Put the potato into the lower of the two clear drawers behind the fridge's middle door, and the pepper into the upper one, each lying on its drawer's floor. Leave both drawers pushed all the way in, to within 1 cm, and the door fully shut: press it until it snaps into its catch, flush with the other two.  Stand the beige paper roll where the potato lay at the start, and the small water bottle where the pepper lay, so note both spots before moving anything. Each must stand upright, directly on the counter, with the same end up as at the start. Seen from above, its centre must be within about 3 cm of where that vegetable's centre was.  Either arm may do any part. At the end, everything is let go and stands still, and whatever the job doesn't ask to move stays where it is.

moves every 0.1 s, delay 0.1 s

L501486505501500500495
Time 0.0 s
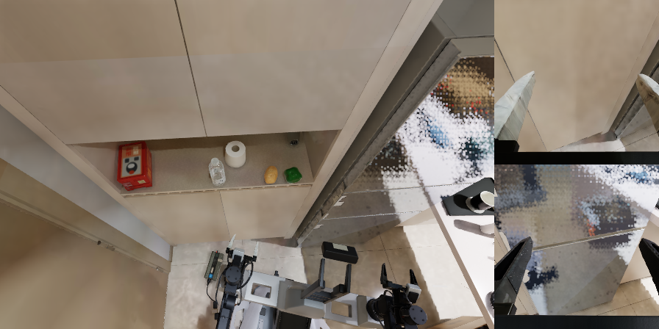C558 R658764290522506597598499478101 L502769318528515595596498472101

L502472510502500500495
L502463512
L502476508
L503477511500501500489
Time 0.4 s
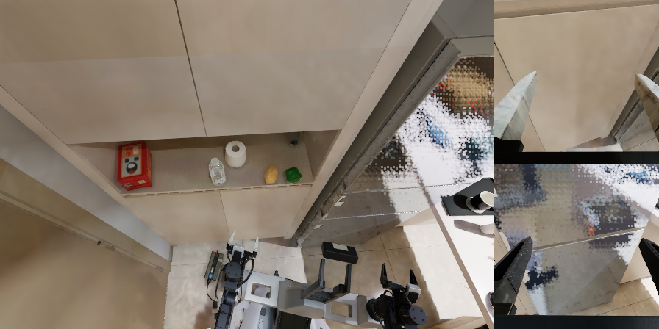C558 R658764290522506597598499478101 L502758322528513595596497472097

L503474517499500501489
L505468521498501501493
L503480514
L507483517497502500500
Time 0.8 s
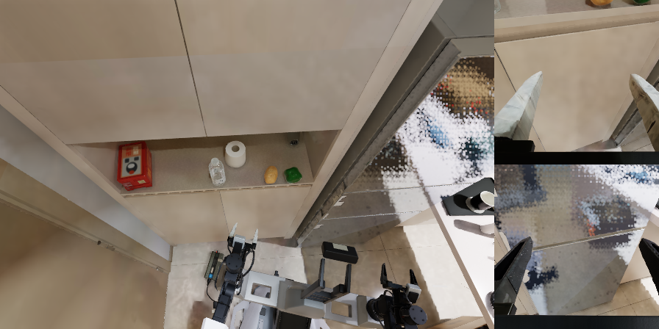C558 R658764290522506597598499478101 L503749328528515595596497472086

L505482524496501501500
L506481526496501501500
L503482526496501501490
L504482528497501502490
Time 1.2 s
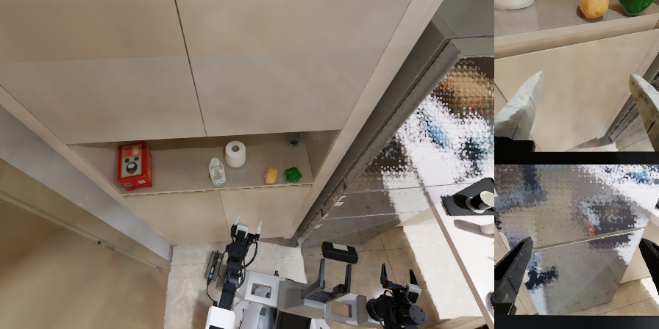C558 R658764290522506597598499478101 L507743336531520593595496469082

R501486503498500500488 L514482523499506502494
R501471506496500501488 L528484515500515501500
R501473506497500501494 L521489508501512501500
R502473508496500501489 L520490508502511501500
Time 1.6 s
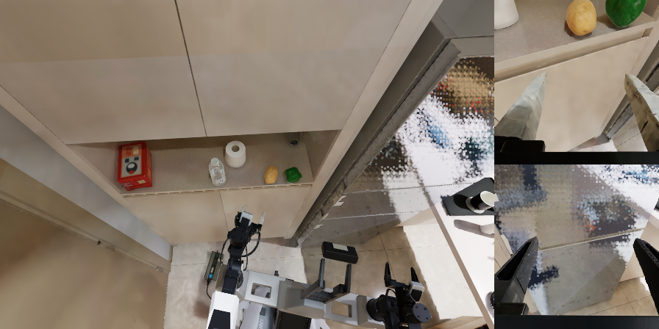C558 R658756291522508597598499478090 L513737343540521589591498459077

R502472511493500501489 L527490508501514501500
R501475510495500501494 L521492506501511500500
R502475512494500501489 L523494506501511500489
R504475514491500502490 L528495506501513501489
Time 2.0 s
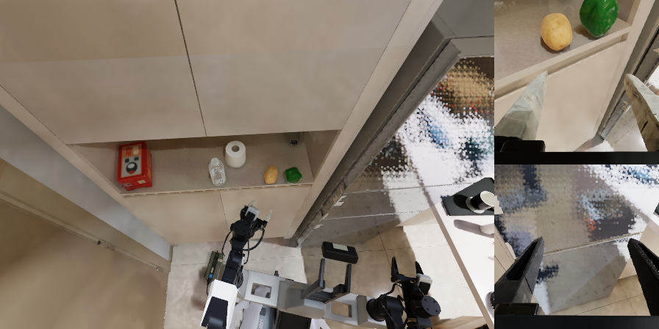C558 R659748295521518596598499479075 L521735345553520582584499446072

R503477513493500501494 L524495505501511501494
R501477517494499501491 L524499505500510500500
R505479521491501502491 L529498505500512500500
R505482519493501501495 L523498504500510500500
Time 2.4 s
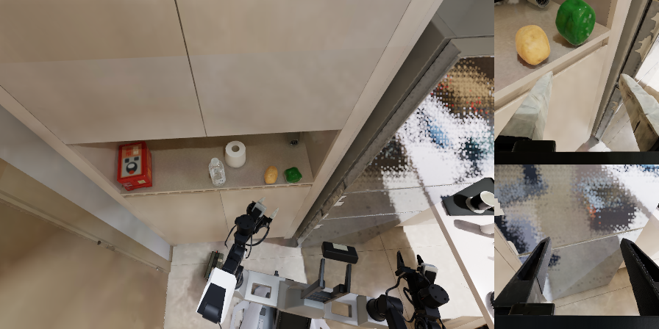C558 R660738301521527594598499478062 L531733347565519573575499434067

R502482521493500501492 L525500505500510500488
R500483523491499501492 L531500505501512500488
R493479530491494502482 L537500505501515500493
R496481528491496502486 L538504506500515500500
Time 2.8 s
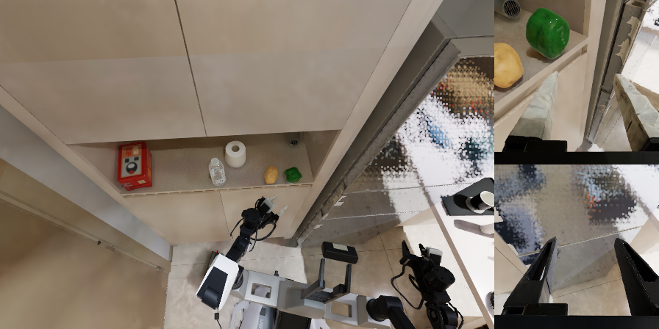C558 R661731310519537591598498481047 L542733348576518562564499423055

R492486524493495501492 L537503507500514500490
R487489522495493501500 L537503507500513500490
R483492520495492501486 L537504507500512500494
R484492520495492501487 L537505507500513500500
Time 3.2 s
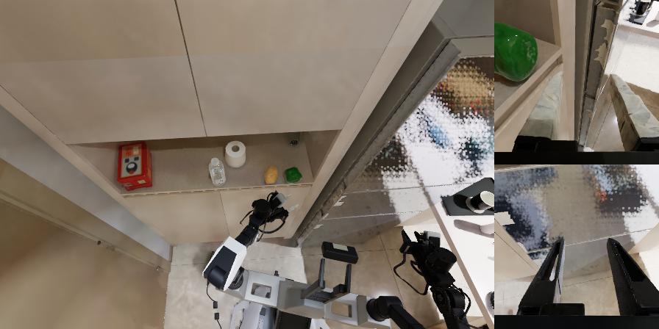C558 R657727317512544589599498487037 L554734351585518550551499414046

R483494520494492501493 L537507508500513500492
R484495521494492501500 L536507509501511499492
R483496522494493500486 L536509509501511499495
R484496522494494500486 L535510508500511499500
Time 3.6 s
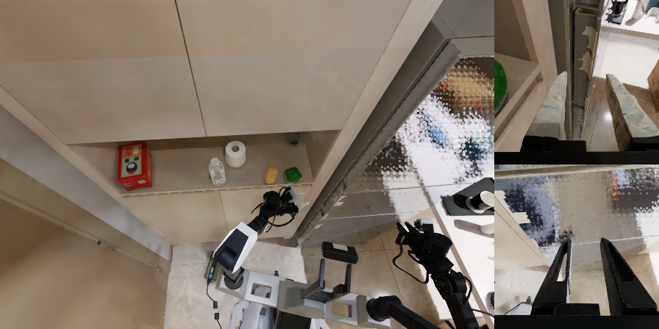C558 R651725325503551586600499497024 L568737353592517536536499407039

R484498522494494500493 L535511509500510500489
R486499522494494500500 L535510509501510500489
R486501521495495500486 L533509509501510499494
R488501518495496500486 L528508508500508499500
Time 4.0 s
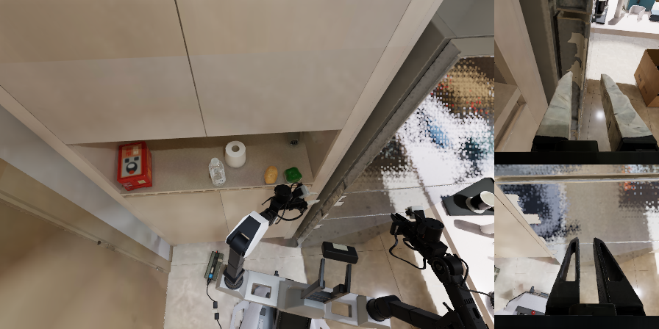C558 R645724334496558581600499506003 L583741357596516521522499402029

R490501514496496500500 L522507506500506500500
R495500509498498500500 L513503503501504500500
R496500507498498500500 L511502502501504499500
R495501506 L511502502501504499500
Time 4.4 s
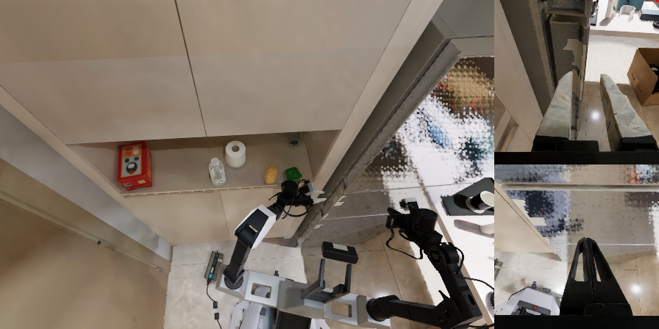C558 R643724338493561579600500509000 L589743359598515515516499401029

R495501507498498500500 L512503503500503500500
R495502506 L510504502500503500500
R496501506498499500500 L509502501501503500500
R496501505 L508503501501503500500
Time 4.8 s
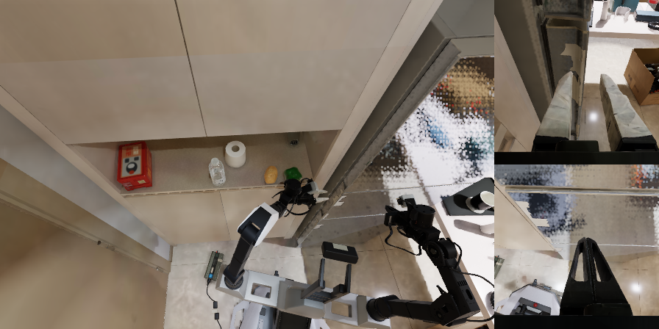C558 R641724340492563577599500511000 L592744360598514512513500401029

R496500505498499500500 L509502501
R497500504 L508502502500503500500
R498500503 L505501501
L502501501
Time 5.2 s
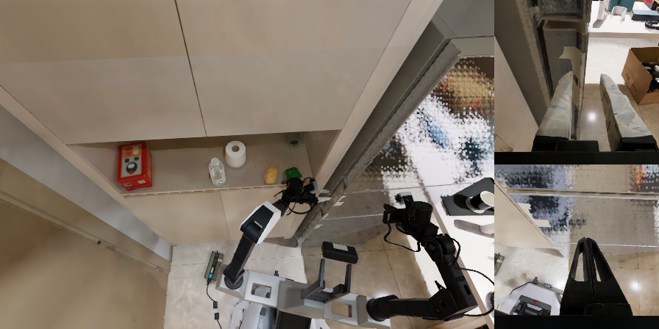C558 R640724342491564576599500512000 L595744360599514509509499400029

hold
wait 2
L513504500
L526508501
L534512500
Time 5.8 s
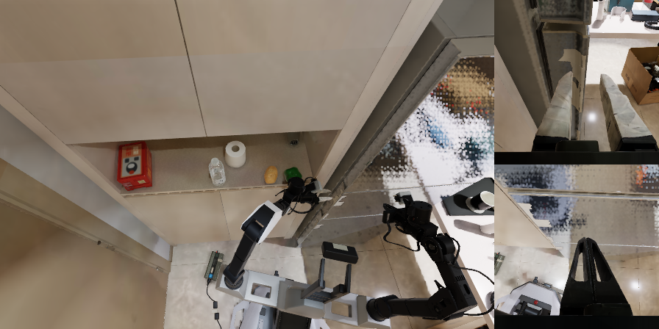C558 R640724342491564576599500512000 L599745361599514509509500400029

L535512500
L529508500
L524504500
L513502500500500500472
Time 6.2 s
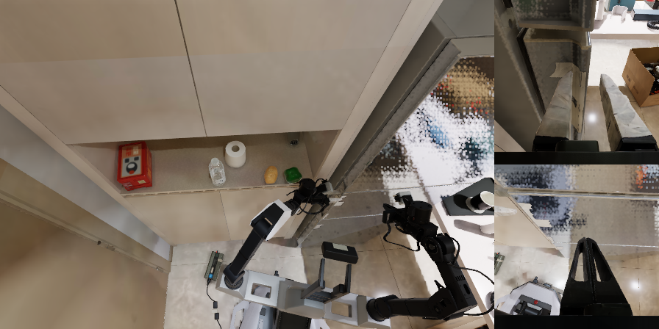C558 R640724342491564576599500512000 L610749361599514509509500400029

L505500500500500500472
L501499500500499500485
L501499499500500499492
L501499499500500500492
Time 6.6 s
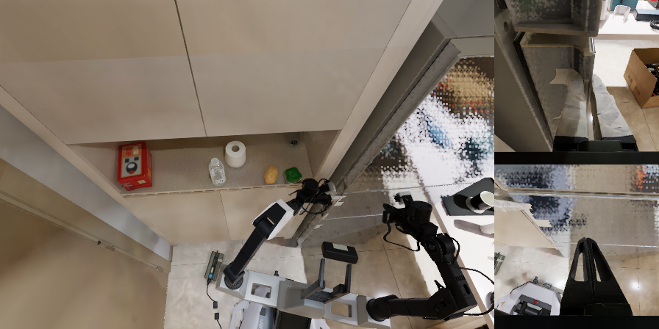C558 R640724342491564576599500512000 L611749362599514510510501400009

L501500498499501500492
L502499491499499500492
L503499485500498500492
L503502483499499500492
L504502482
L504502483499503500492
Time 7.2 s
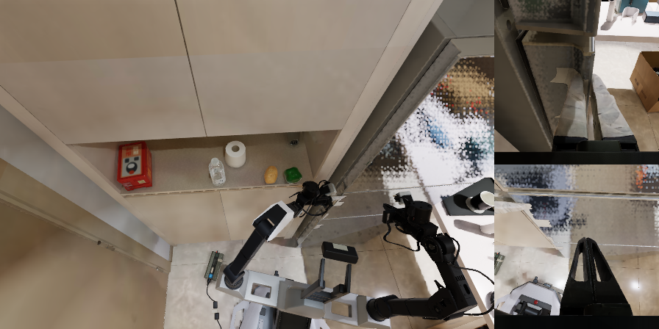C558 R640724342491564576599500512000 L611749362598513516516501401009

L504502483499504501492
L504502484499504501492
L503502485499504501492
L504502483499503500492
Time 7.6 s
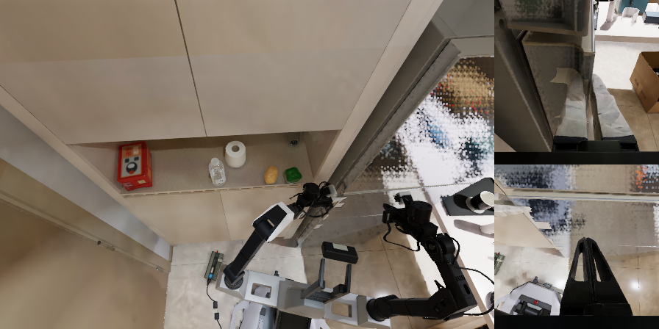C558 R640724342491564576599500512000 L612749360598514516516501401009

L504502482
L504502481499499501492
L504501480500495500492
L507501472500494500492
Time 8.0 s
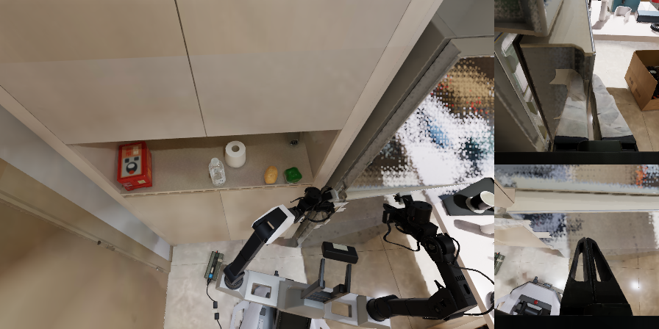C558 R640724342491564576599500512000 L613749353598514515515500401008

L508500468500494500492
L509501467500493500492
L510500466500493500492
L511501467500494500492
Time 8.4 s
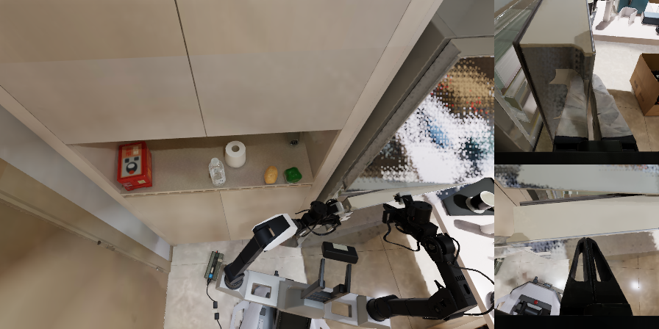C558 R640724342491564576599500512000 L616749339596515525525500403008

L511501468500494500492
L512500469500494500492
L513500468500494499492
L514500468500494499492
